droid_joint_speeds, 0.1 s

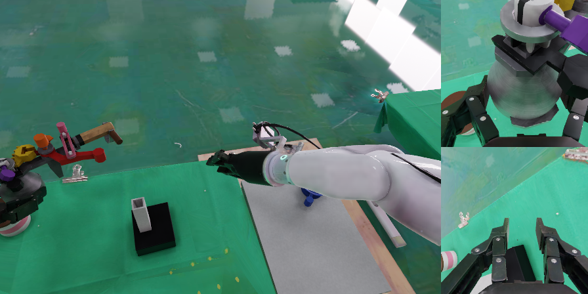R joints 89 -52 -86 60 88 25 -45, 645 -168 181, 62 36 -70, -28 -73 -62, 34. L joints -71 37 80 -78 -176 10 -169, 623 274 208, 81 -23 -55, -26 -96 2, 80. Camera 220 -48 763, 63 -19 -75, -20 -98 7

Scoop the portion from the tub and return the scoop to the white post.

[0.00, 0.00, 0.00, 0.00, 0.00, 0.00, 0.00, 0.65, -0.21, -0.03, 0.31, 0.05, -0.02, -0.30, 0.06, 0.31]
